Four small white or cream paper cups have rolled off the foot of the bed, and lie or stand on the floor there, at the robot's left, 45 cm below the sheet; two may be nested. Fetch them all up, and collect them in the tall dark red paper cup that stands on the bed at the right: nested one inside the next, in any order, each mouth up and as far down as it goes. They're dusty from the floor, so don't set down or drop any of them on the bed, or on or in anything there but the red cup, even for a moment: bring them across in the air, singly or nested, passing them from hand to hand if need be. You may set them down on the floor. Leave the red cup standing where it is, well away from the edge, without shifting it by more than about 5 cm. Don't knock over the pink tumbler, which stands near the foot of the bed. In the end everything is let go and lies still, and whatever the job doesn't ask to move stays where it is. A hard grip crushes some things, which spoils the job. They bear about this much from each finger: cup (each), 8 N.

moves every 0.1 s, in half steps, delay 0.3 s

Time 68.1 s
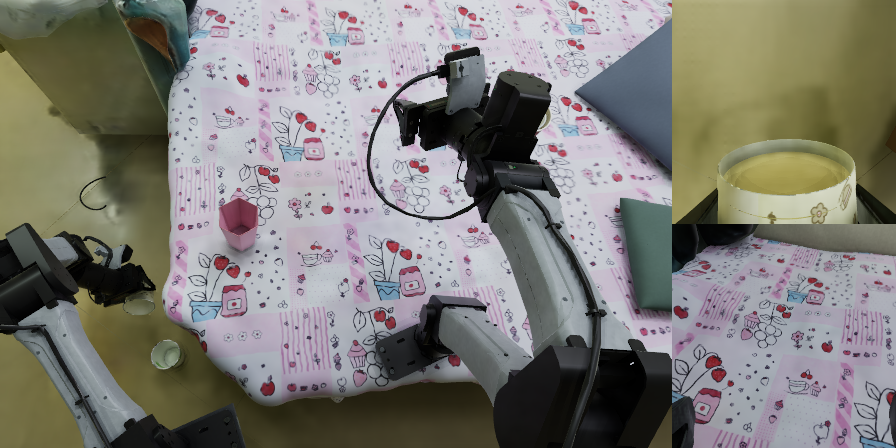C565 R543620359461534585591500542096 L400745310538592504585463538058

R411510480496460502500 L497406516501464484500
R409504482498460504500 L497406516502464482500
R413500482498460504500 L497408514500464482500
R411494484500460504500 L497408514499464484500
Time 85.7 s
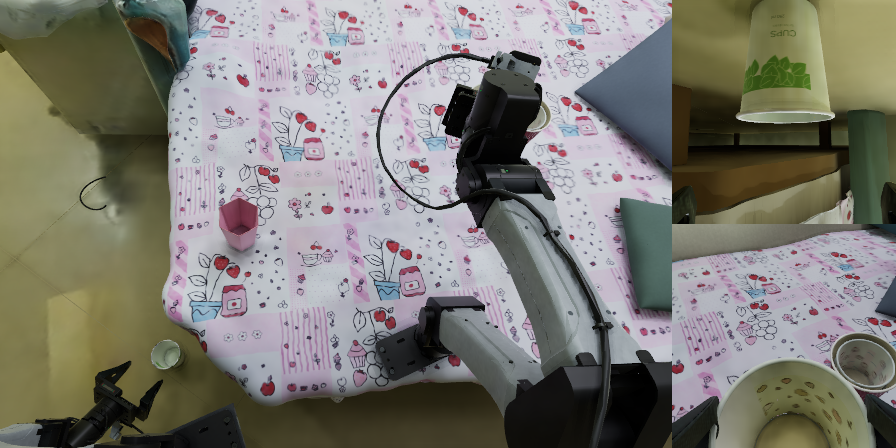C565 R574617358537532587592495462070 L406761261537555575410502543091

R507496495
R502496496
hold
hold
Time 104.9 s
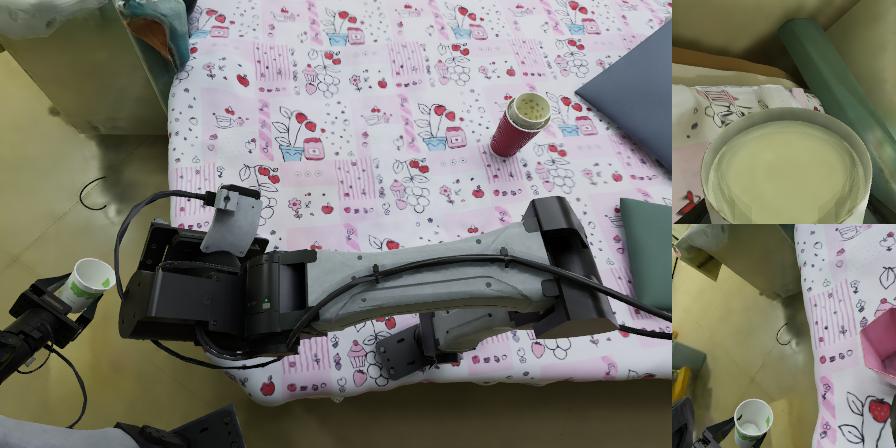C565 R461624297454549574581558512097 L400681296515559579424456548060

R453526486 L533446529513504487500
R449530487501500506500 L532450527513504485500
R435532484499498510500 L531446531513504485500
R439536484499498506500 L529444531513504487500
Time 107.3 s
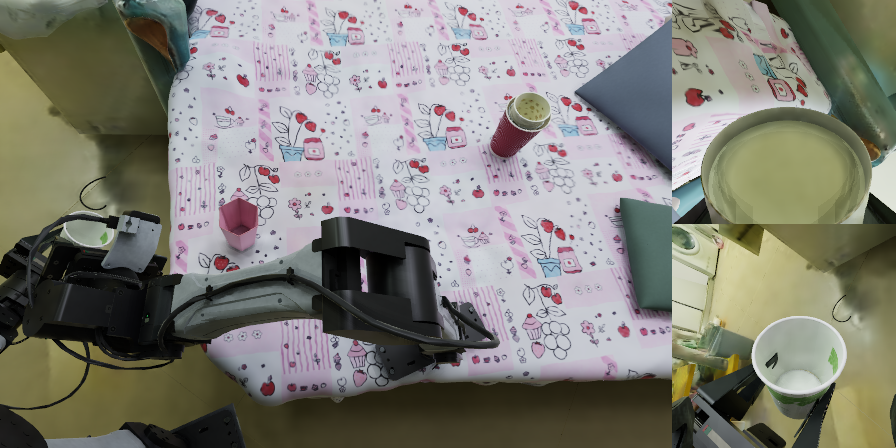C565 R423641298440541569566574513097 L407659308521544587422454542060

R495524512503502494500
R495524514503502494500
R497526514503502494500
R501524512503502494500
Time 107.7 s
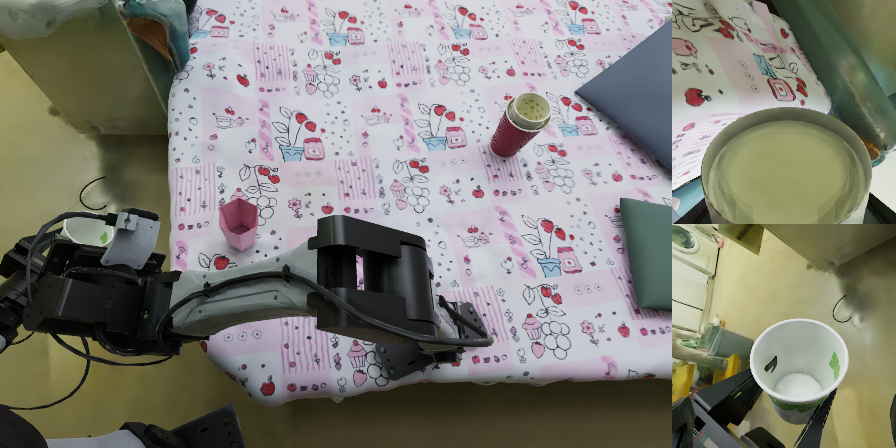C565 R422642299440541569566574514097 L407659308521544587422454542060

R501514508
R502506504
R502502502
hold
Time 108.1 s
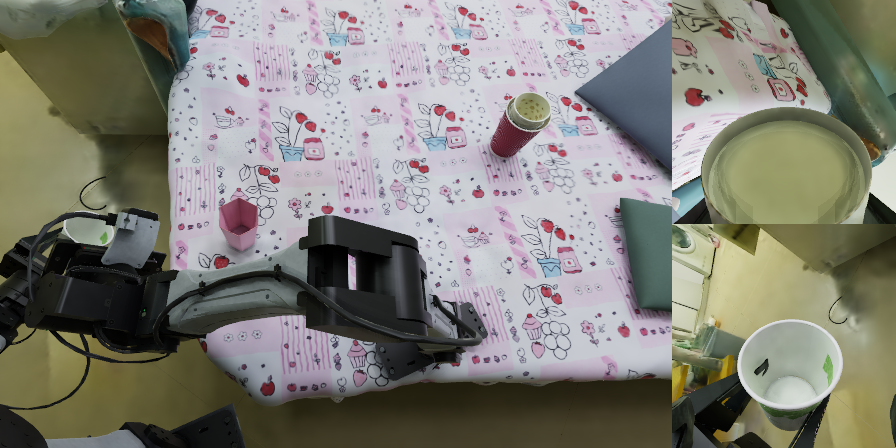C565 R421645300442542569568572514097 L407659308521544587422454542060

R486510517
R473518528500500496500
R469520531
R472514526
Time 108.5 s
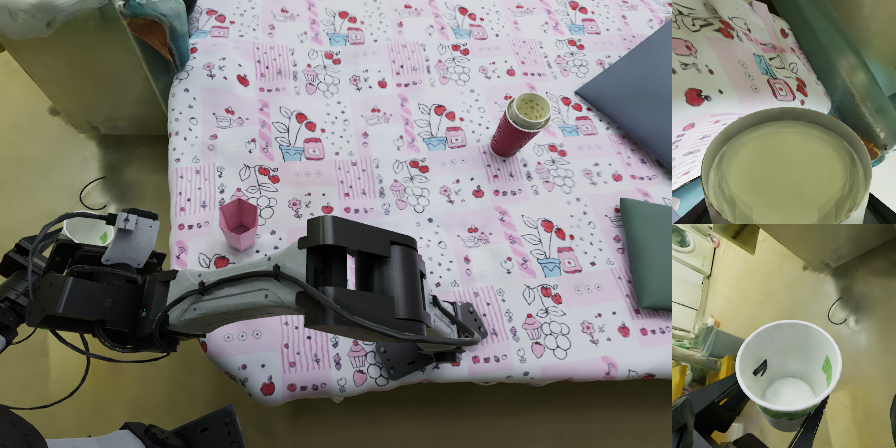C565 R421645301442542570568572514097 L407659308521544587422454542060

R474508516
R477504512
R479504510
R481504508
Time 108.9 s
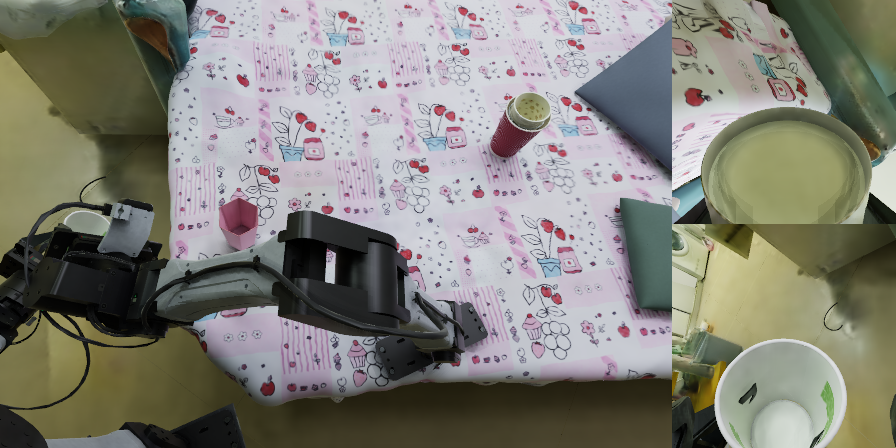C565 R417649307444543571570570513097 L407659308521544587422454542060

R486502505
R486502505
R486500505
R483502507
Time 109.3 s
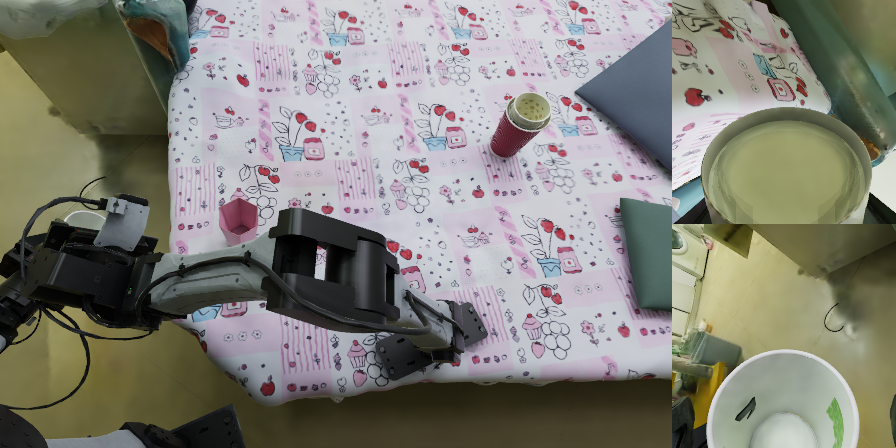C565 R415651309444543571570570514097 L407659308521544587422454542060

R488500505
R490498501
R492496497
R492494495
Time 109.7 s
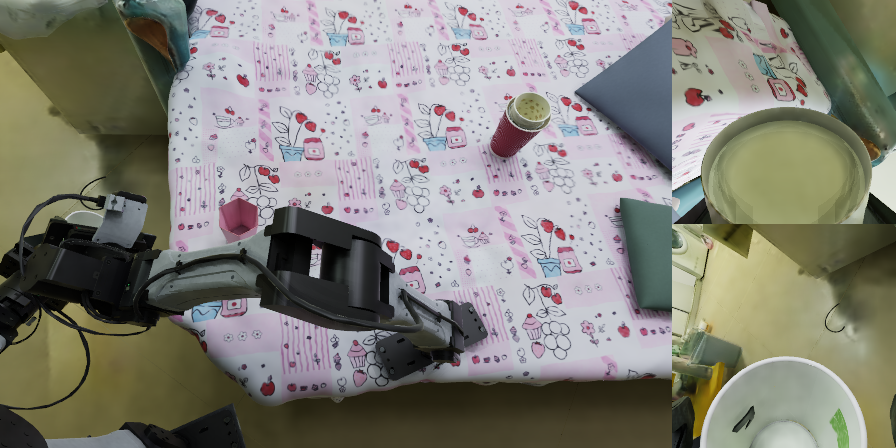C565 R414651310444543571570570514097 L407659308521544587422454542060

R492496495
R492496495
R494496495
R496498498
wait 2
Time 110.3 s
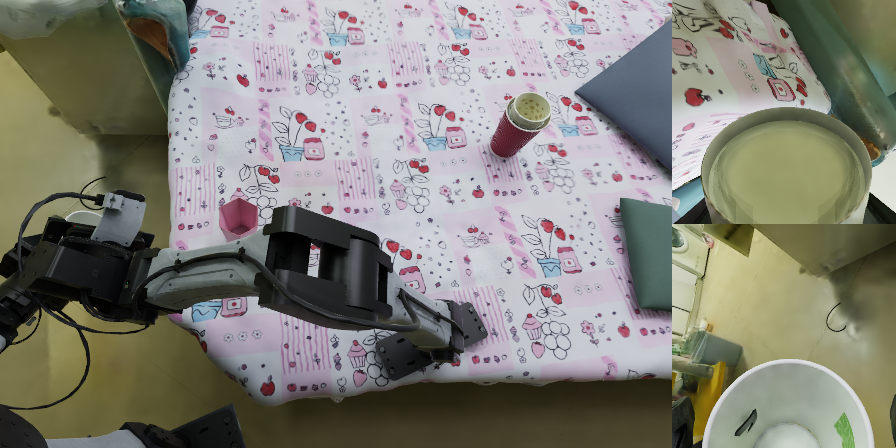C565 R413651310443543570570571514097 L407659308521544587422454542060

hold
hold
R500502500502500500473
R500500500502500500473
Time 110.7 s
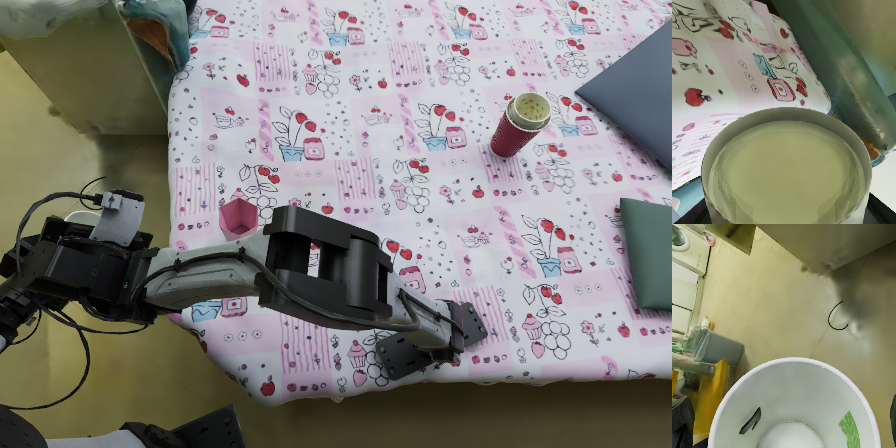C565 R413651310442543569569571514097 L407659308521544587422454542060

R502502498500500498487
hold
hold
hold
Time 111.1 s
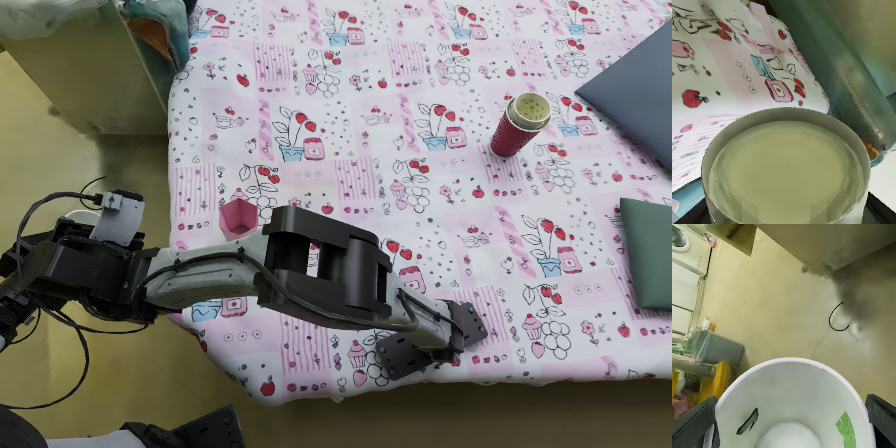C565 R413651310442542570569571514072 L406659308521544588422453542060

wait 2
L502502500500500498524
L502502500500500498524
L502502498500500498512
hold
R509486507 L496492480
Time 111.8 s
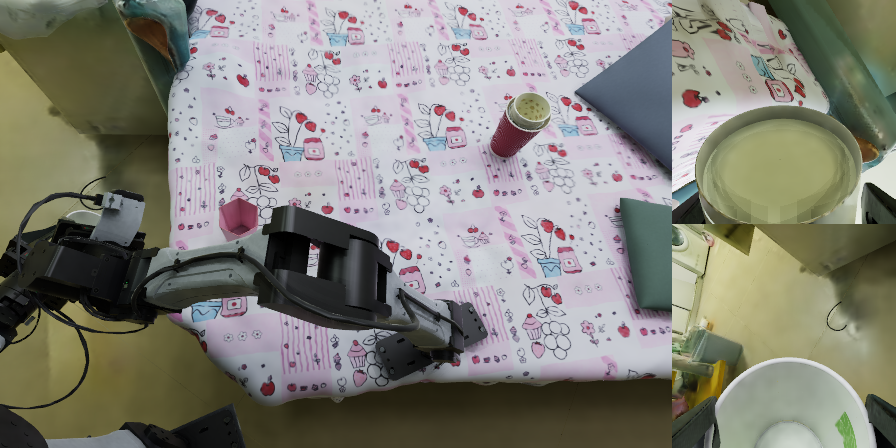C565 R413651310443543570570570514072 L406659308521544588422453542083

R521474512 L492482459
R538454520500502500500 L484468438
R557434531502504500500 L470452431505502509500
R546430528504504504500 L470456455511504515500
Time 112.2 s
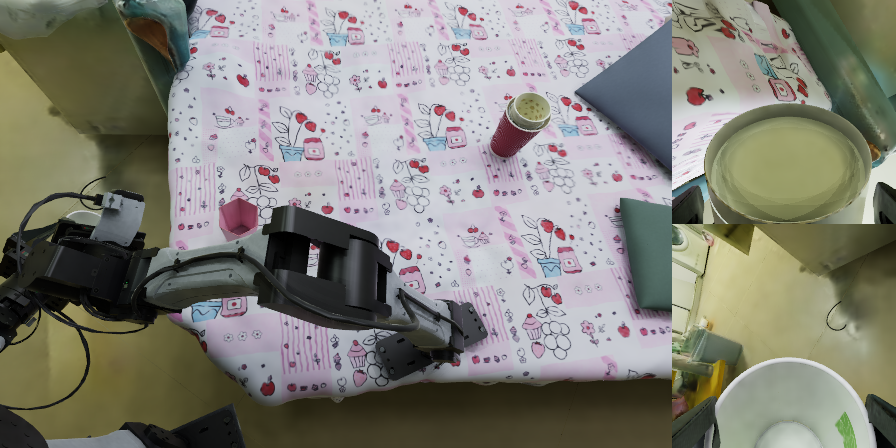C565 R413652310442543569570570514072 L408659305523545586420458543083

R550426529504508502500 L472462473514506521500
R558434527505510494500 L482472478511506515500
R567434534505512492500 L484474474507504511500
R572422543508516497500 L484478482507502513500
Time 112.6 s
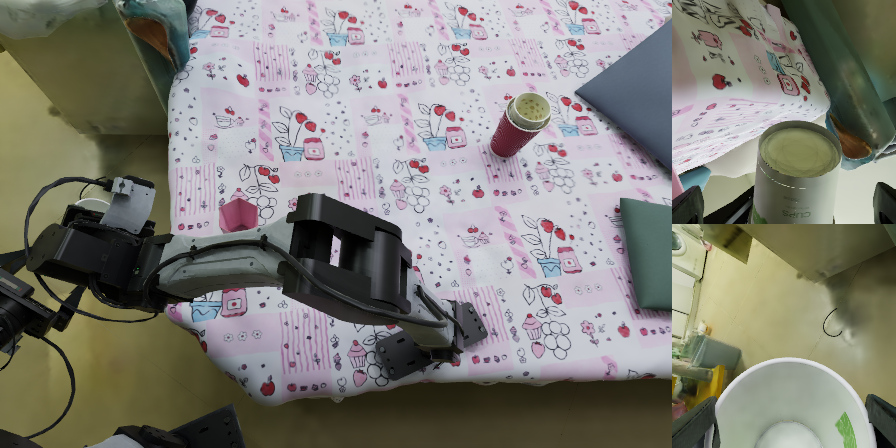C565 R419644314444544570570570513072 L405654296522545587420458542083

R576420547511518495500 L485482493507502513500
R580424545511518493500 L488486497505502509500
R559444534509514495500 L488488497503500506500
R563448536510514497500 L490490497
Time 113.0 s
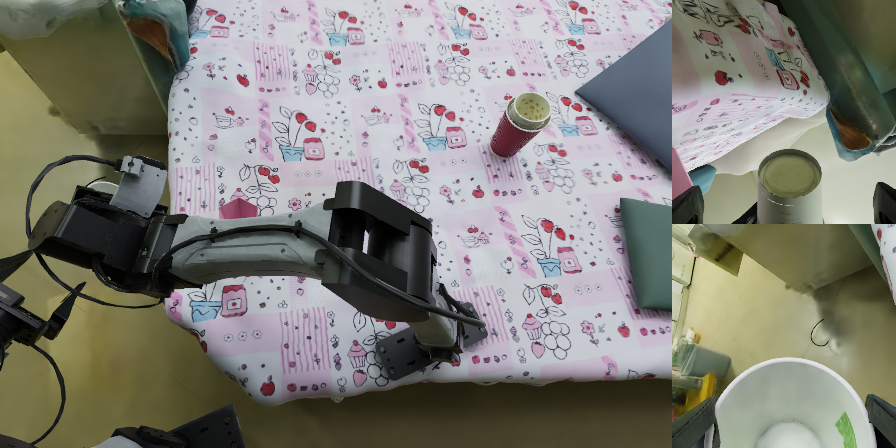C565 R428636318450546573575565510072 L404653294523544587421456543083

R571450541511516493500 L490490495
R584446548513518491500 L492490497
R567450538511514495500 L494492497
R571454537513514493500 L498496500
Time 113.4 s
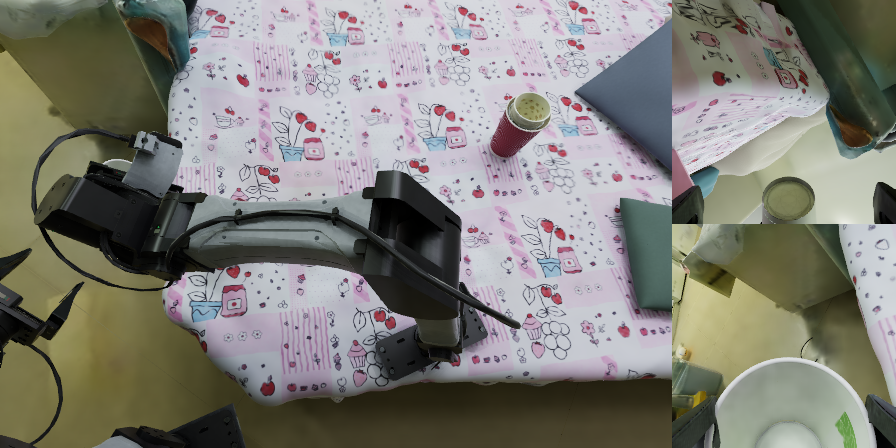C565 R436629323457546577578562507071 L404652293522544587422455543083

R577462537511514491500
R590462544513516487500
R571466535511514493500
R573468533511514491500
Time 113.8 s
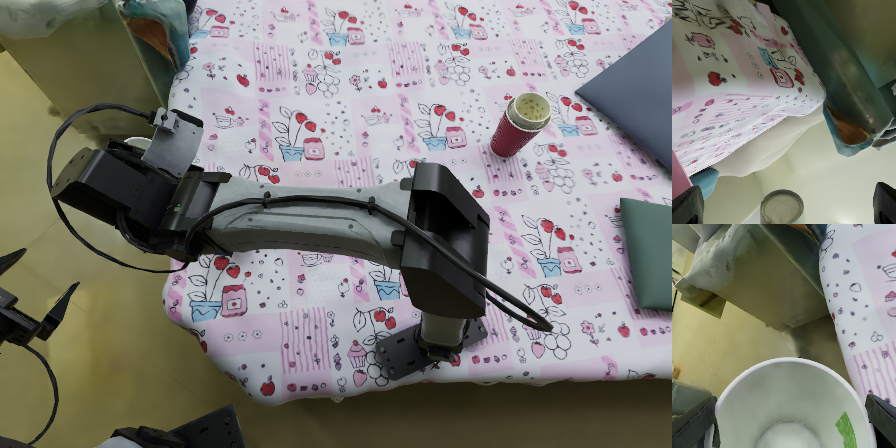C565 R444623329463545581581559505071 L403651293521544587422454542083

R581474534511514489500
R597474541511516485500
R577474531509512489500
R578474525509512489500
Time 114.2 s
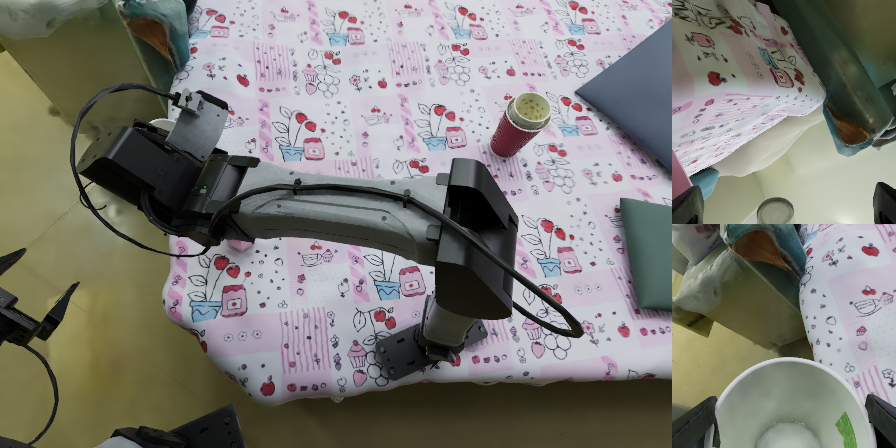C565 R454620334469543585583556502071 L403651293521544587422453542083

R586480524509512487500
R600482531510514483500
R578482523509512487500
R579484519507512485500
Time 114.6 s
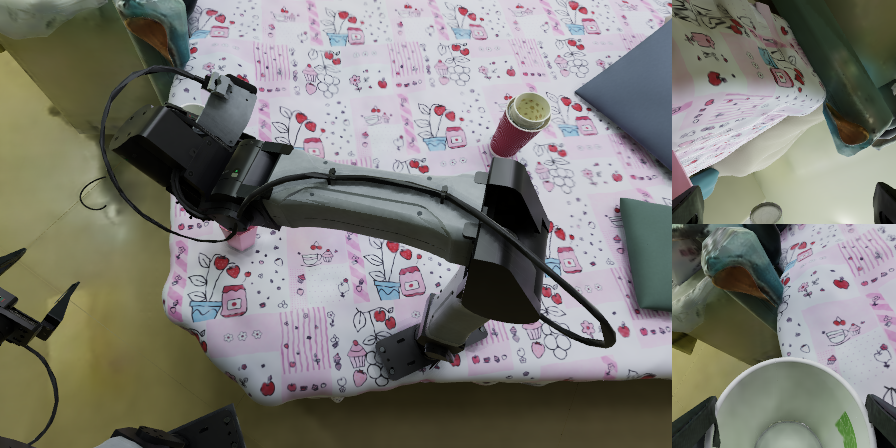C565 R464617339476542588586551499071 L403651293521544587422453542083

R587492518506512482500
R602492523508514481500
R579488517507510487500
R579490515507510485500
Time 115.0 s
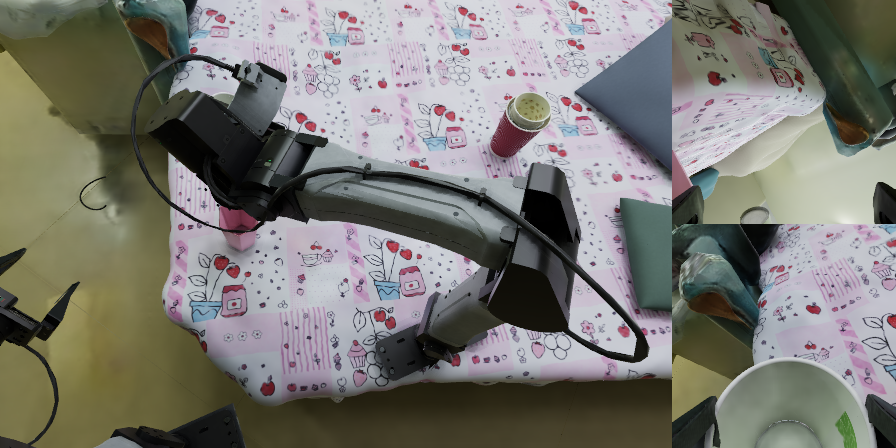C565 R475615343483541589589546496071 L403651293521544587422453542083

R585494516506512482500
R603496519506514480500
R579494513505510484500
R577494509503510484500
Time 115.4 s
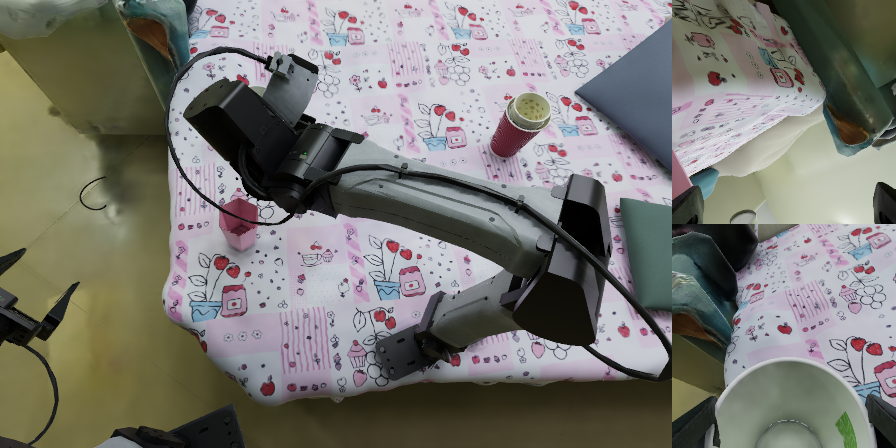C565 R487614347490540591591540492071 L403651293521544587422453542083

R583498512504510482500
R599500515504514480500
R576500509503510484500
R572498507501508484500
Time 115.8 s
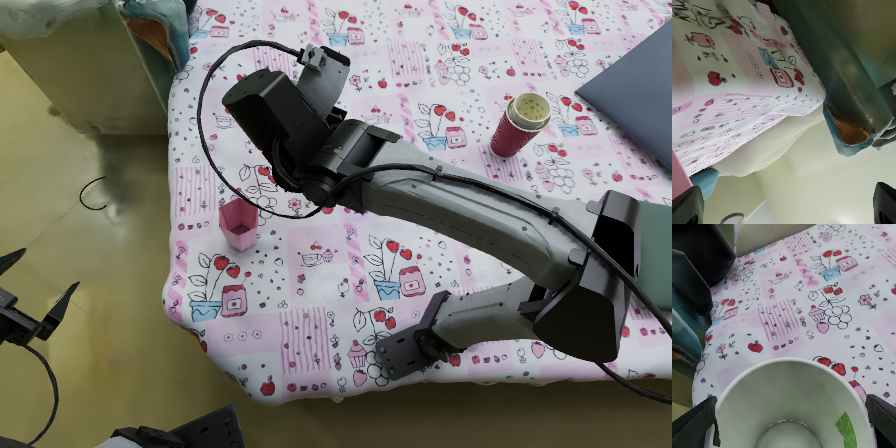C565 R499613349497540592593534488071 L403651293521544587422453542083

R579504509502510482500
R595504513502512480500
R570502506501508484500
R566502506499506484500
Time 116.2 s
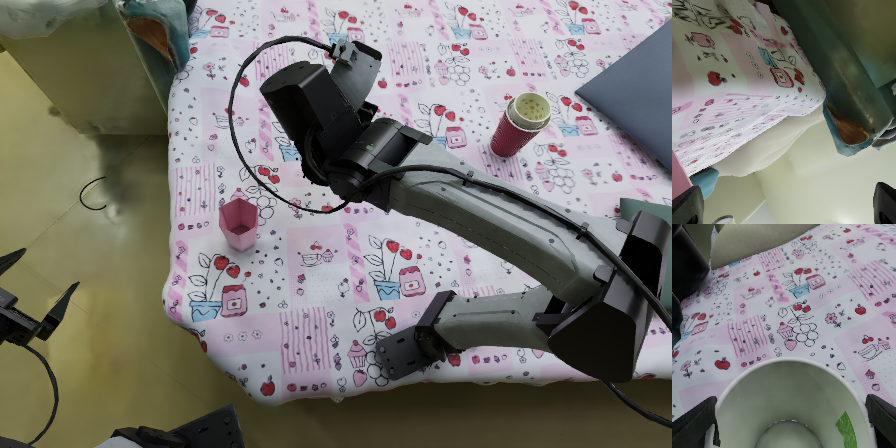C565 R511612352506538592595528483071 L403651293521544587422453542084

R574504507499506484500
R589504510500510482500
R562502506501506486500
R560502505499504486500
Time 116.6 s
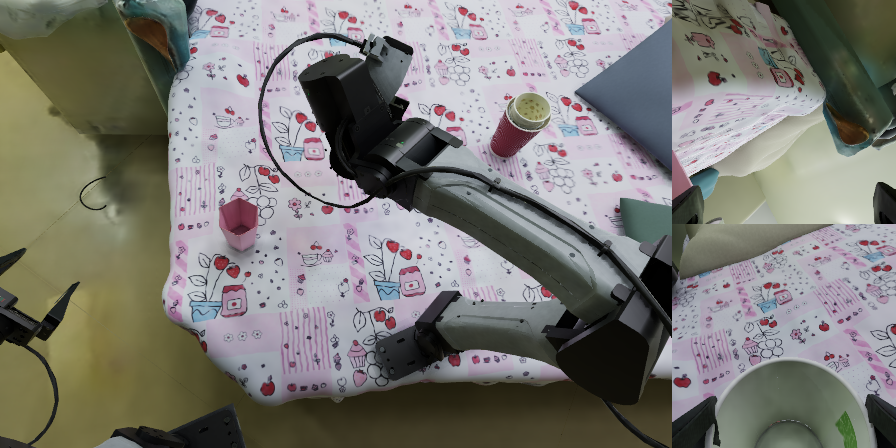C565 R523612354515538591595520477071 L403651293521544587422453542084

R570506506499506484500
R588506508499508484500
R560504501499504486500
R558506501497504486500
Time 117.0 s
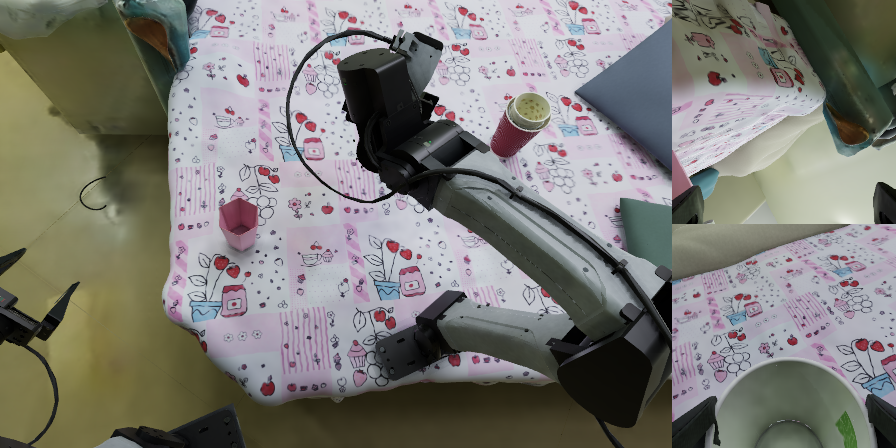C565 R535611357522536590595514471071 L403651293521544587422453542084

R566508506497506484500
R580506507497508484500
R558506503497504486500
R546506500499502488500
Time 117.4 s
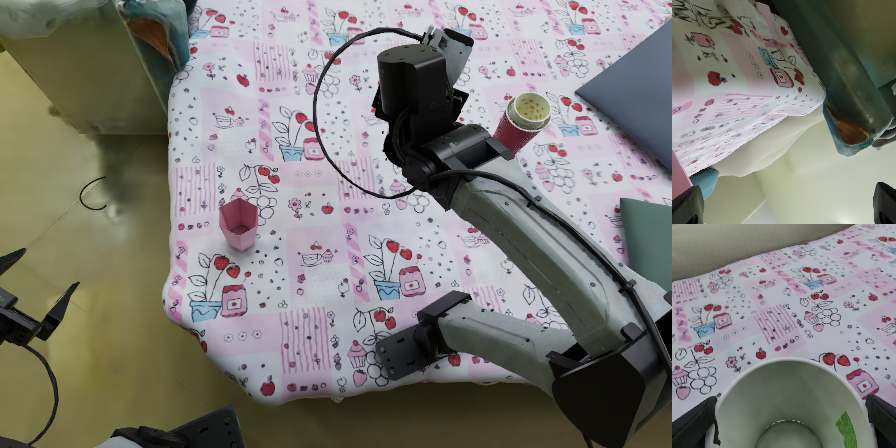C565 R547610358530535589594507465071 L403651293521544587422453542084

R540508502499500490500
R542508500499502490500
R534508499499502492500
R528508499499500492500
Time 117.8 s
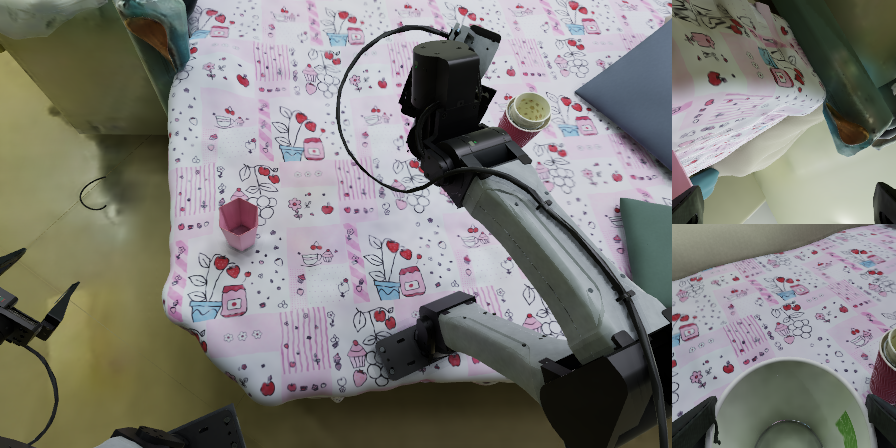C565 R556610360536533587592502461071 L403651293521544587422453542084

R522508498
R520506496498500496500
R518506496500500496500
R520504498
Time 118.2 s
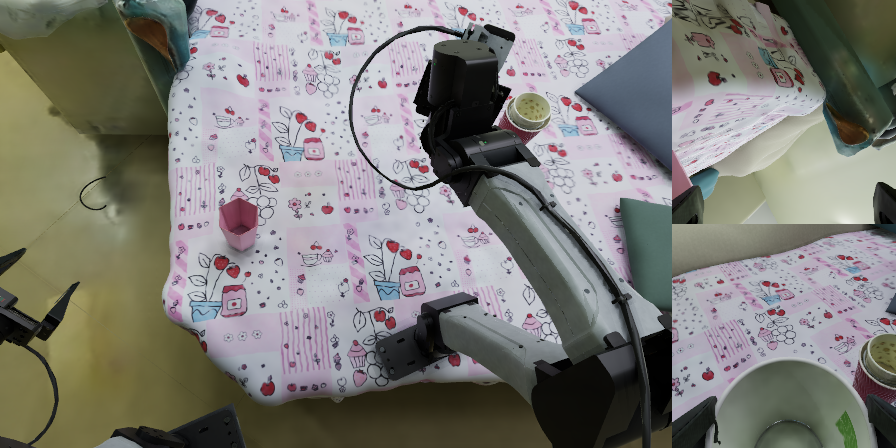C565 R562610361539532586591498459071 L403651293521544587422453542084

R520506498500502496500
R514506495
R507508495
R504506496
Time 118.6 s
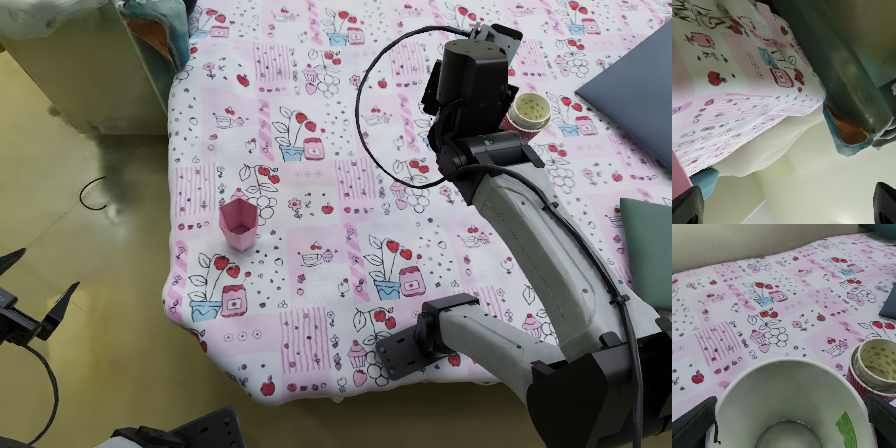C565 R565610361541532586591496458071 L403651293521544587422453542084

R504506496
R504506496
R504506496
R503506494
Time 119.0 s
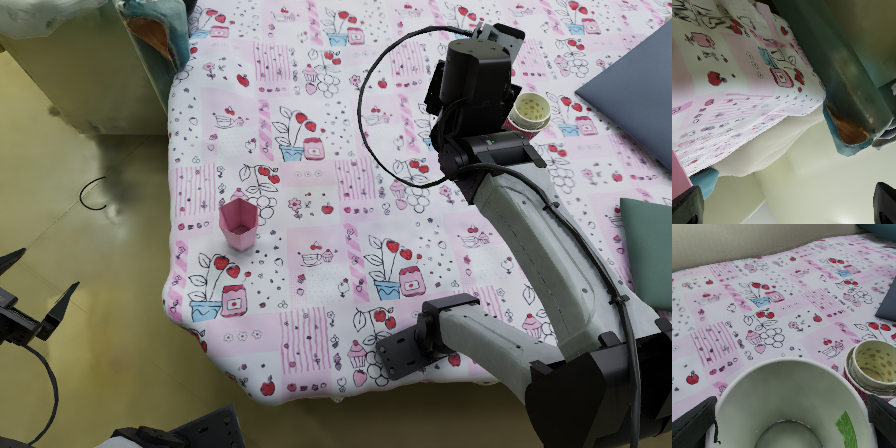C565 R565610361541532586591495458071 L403651293521544587422453542084

R500504496
hold
hold
hold
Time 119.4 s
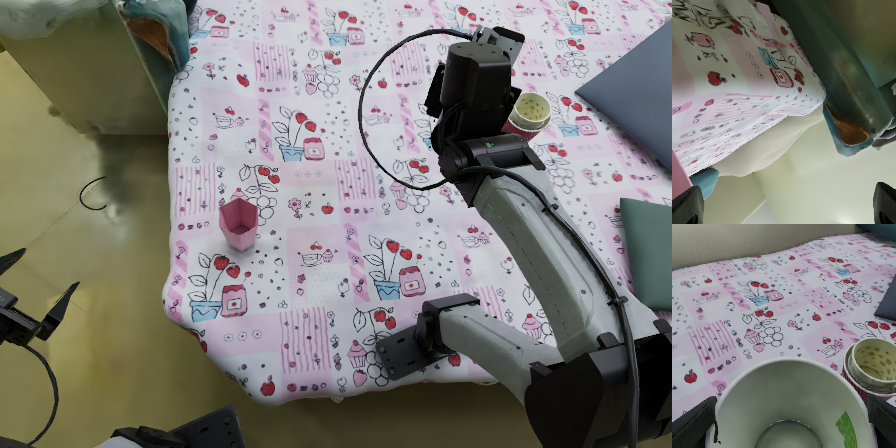C565 R565611361541532586591495458071 L403651293521544587422453542084

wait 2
R529498511
R556494523
R546498520
R542502528494492497500
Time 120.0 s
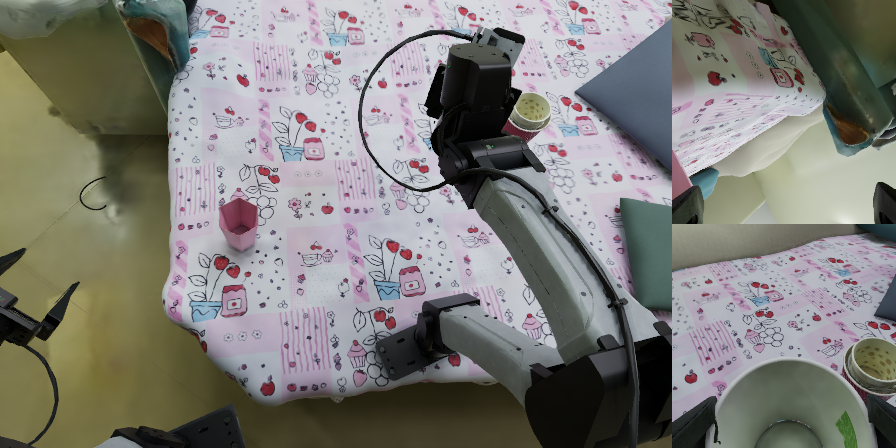C565 R567611361541531586591496458071 L403651293521544587422453542084

R549500537494490499500
R564496544494492499500
R535486537498490500500
R535478539502490498500
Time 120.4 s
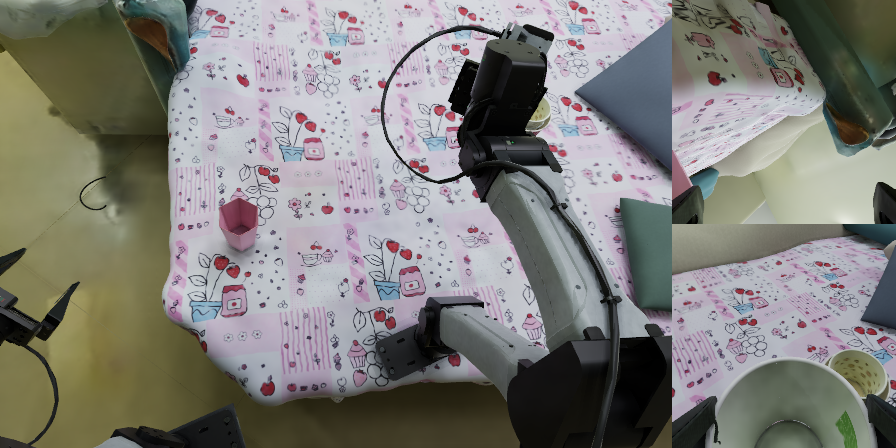C565 R579612363544532584589495455071 L403651293521544587422453542084

R546476542502490498500
R562478544502494498500
R558484543500492498500
R548486543502490498500
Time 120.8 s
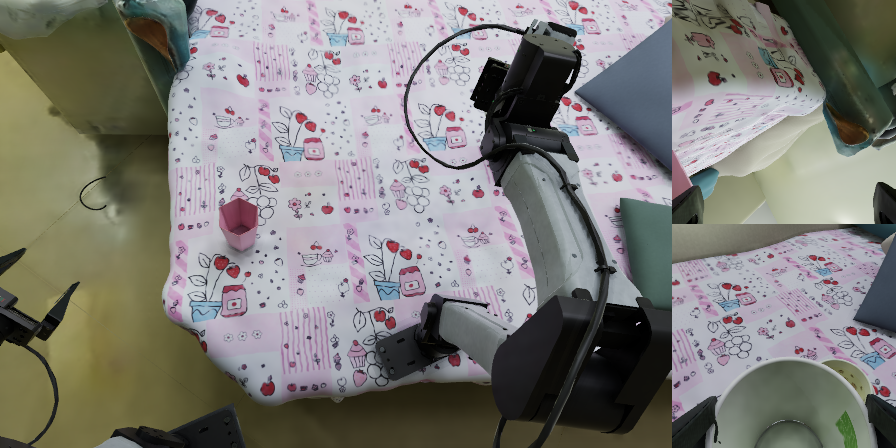C565 R589612367544534583589494455071 L403651293521544587422453542084

R541486540502490498500
R523486532502492500500
R518486528502494500500
R520486526504494498500
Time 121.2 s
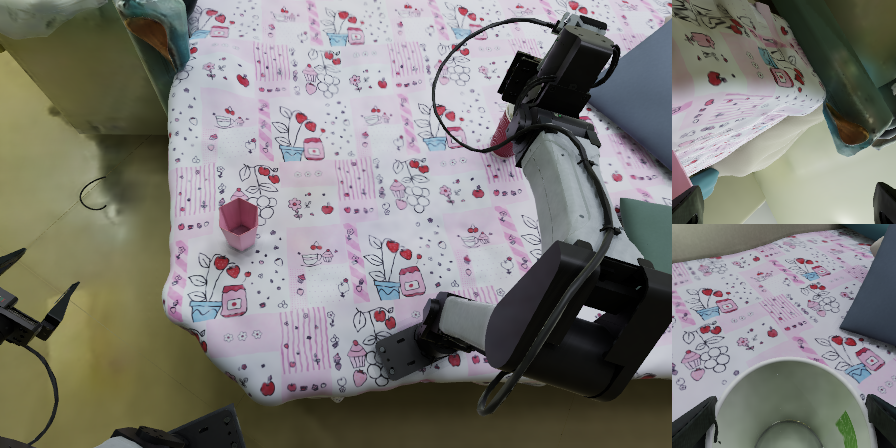C565 R599613372544535583589493455071 L403651293521544587422453542084

R524488524504496498500
R520490524
R516488524
R512488521
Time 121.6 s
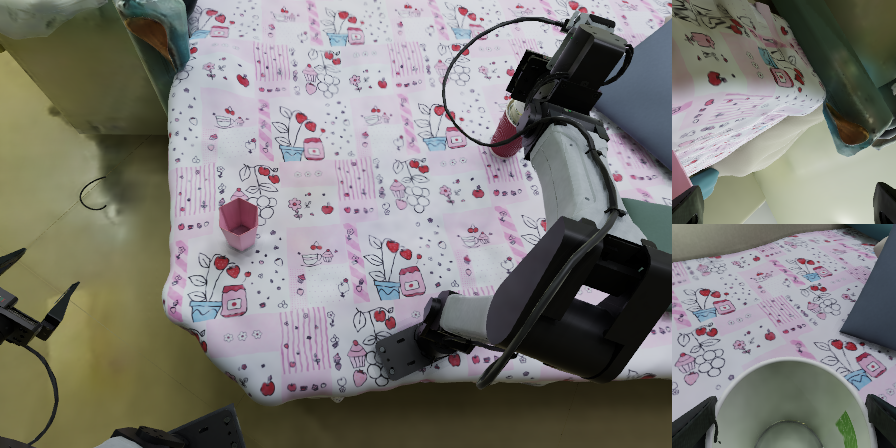C565 R603615373543535583590494457071 L403651293521544587422453542084

R512492519
R510496519
R509500517
R505500514
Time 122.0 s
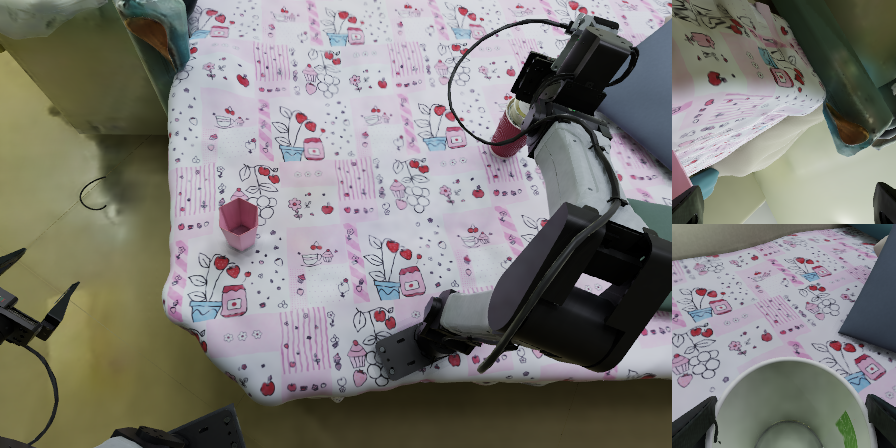C565 R605615375542535584590494457071 L403651293521544587422453542084

R503498512
R503498512
R503498510
R503494510
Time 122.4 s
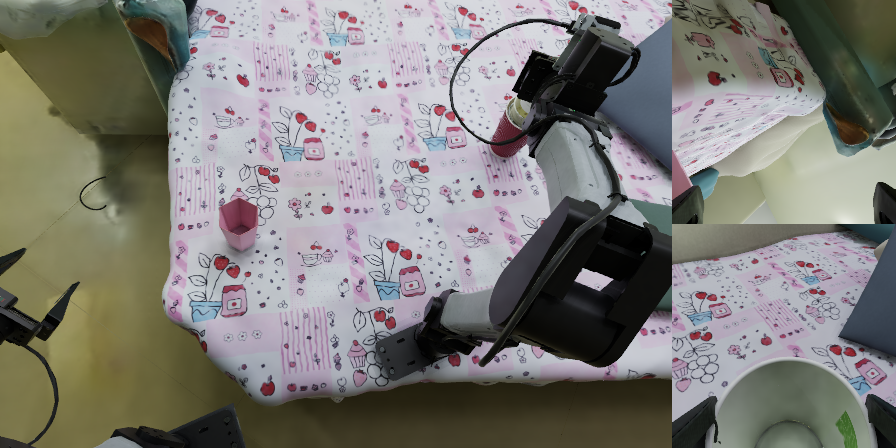C565 R606615375542534584590494457071 L403651293521544587422453542084

R503488506
R502486504
R502492502
hold
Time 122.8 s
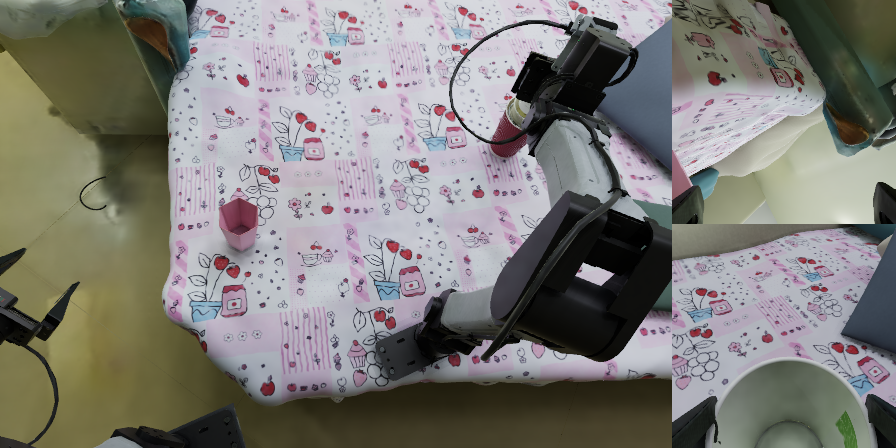C565 R606616376541535584591494458071 L403651293521544587422453542084

hold
hold
hold
R500508500
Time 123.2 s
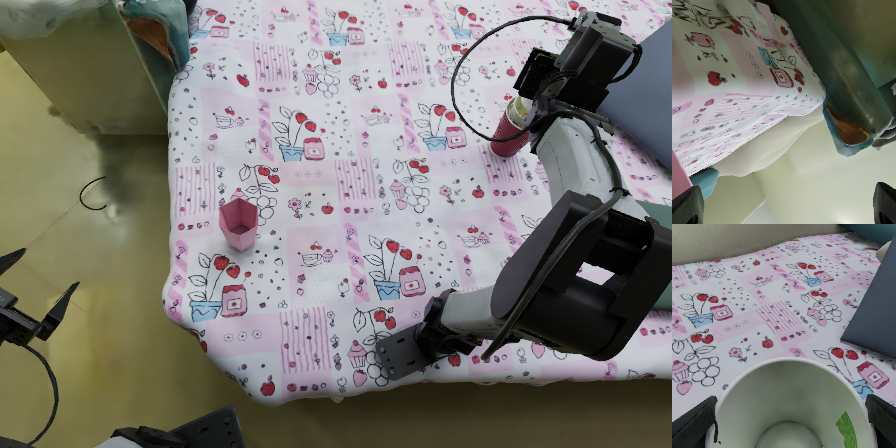C565 R606615377541534584591494458071 L403651293521544587422453542084

R502514500
R502524500
R500538498
R498552496494500503500
R497564492492500503500
R497566492492500503500
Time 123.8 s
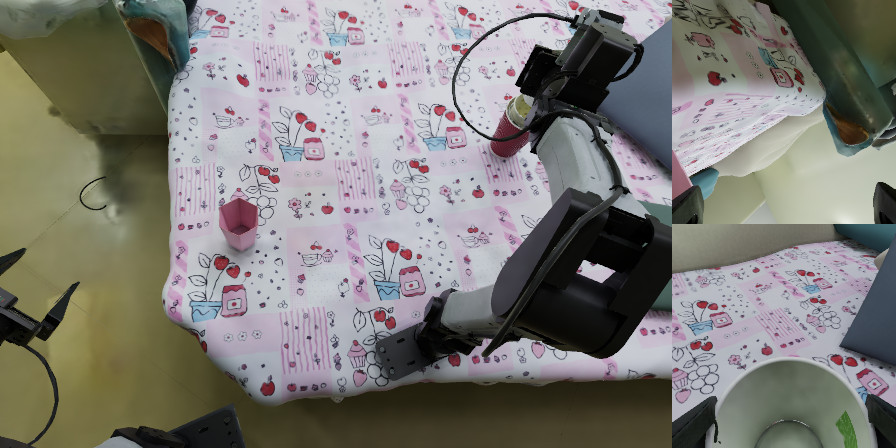C565 R607614378542530586590494458071 L403651293521544587422453542084

R497558490492500503500
R497554490491500505500
R497552490492500503500
R497554490492500503500
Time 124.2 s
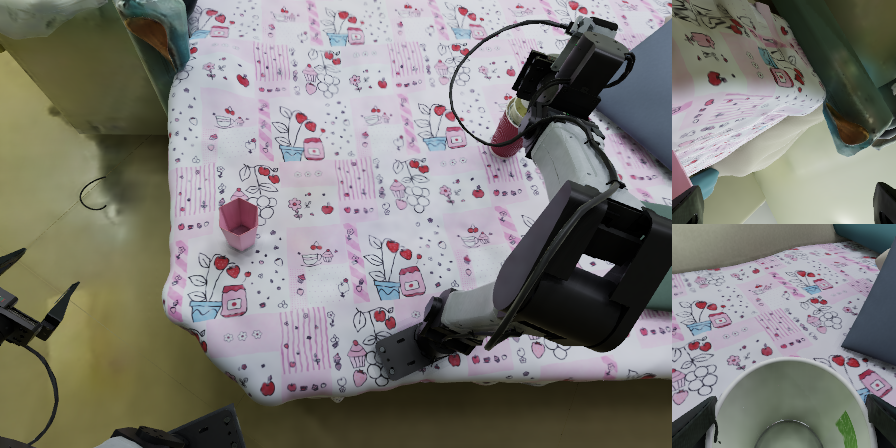C565 R607618378542530586590494458071 L403651293521544587422453542084

R497558490489500505500
R497558488489500505500
R497556488488500505500
R495556488488500505500
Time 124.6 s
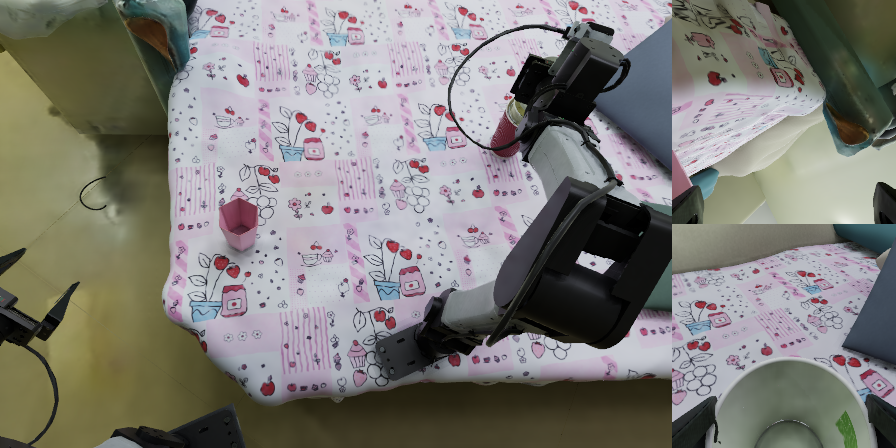C565 R607619379542528586590494458071 L403651293521544587422453542084

R495554488488500505500
R495554488488500505500
R495554488488500505500
R497548488488500505500
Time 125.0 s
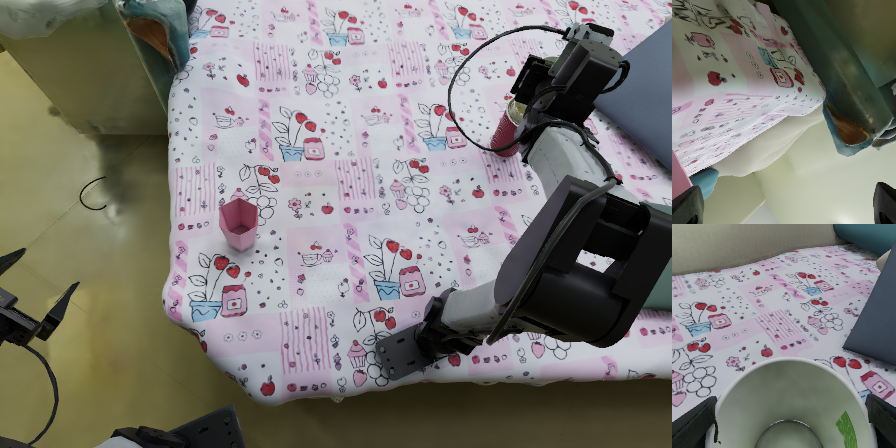C565 R608619379542528586591494458071 L403651293521544587422453542084

R499518494494500503500
R500494498
R498490500
R500488500
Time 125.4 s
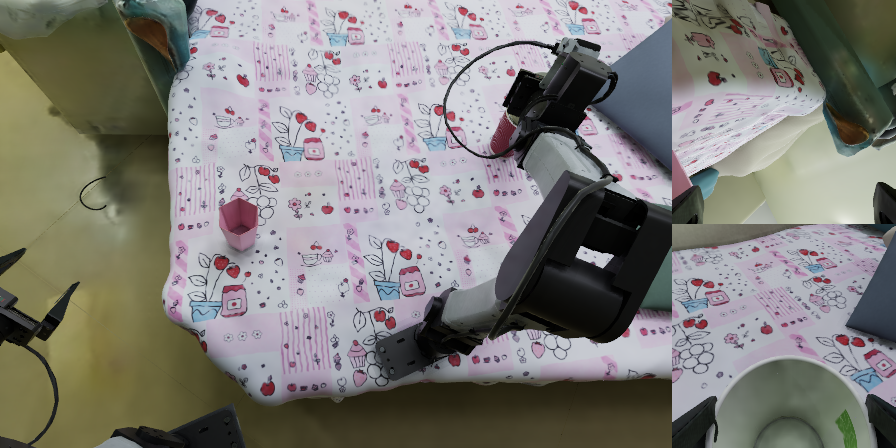C565 R607627377541535584591494458071 L403651293521544587422453542084

R500488500
R500488500
R500488502
R500488502
R500488500
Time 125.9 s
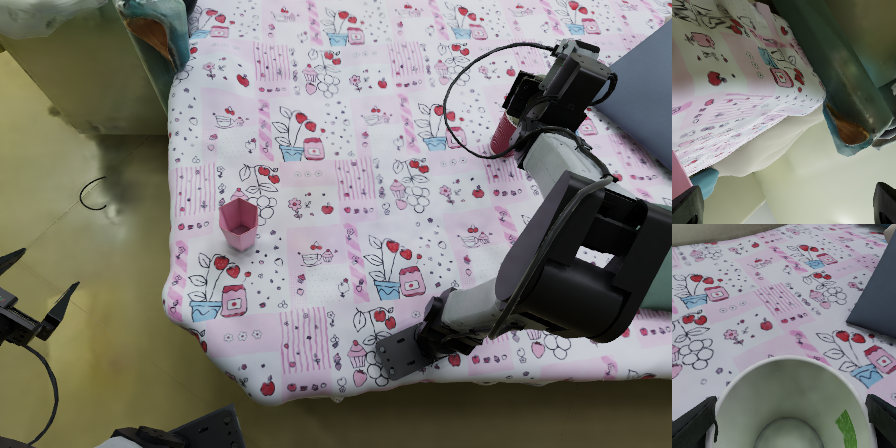C565 R607627377541536584591494458071 L403651293521544587422453542084

R500488502
R500488502
R500488502
R500488500
R500490502
R500492502
R500494502
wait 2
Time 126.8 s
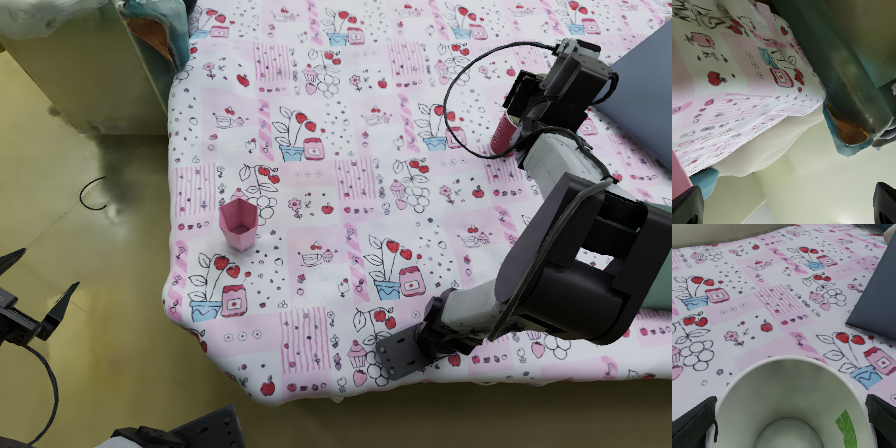C565 R607626377541535584591494458071 L403651293521544587422453542084

hold
hold
R500500500500500500519
R500500500500500500519
R500500500500500498510
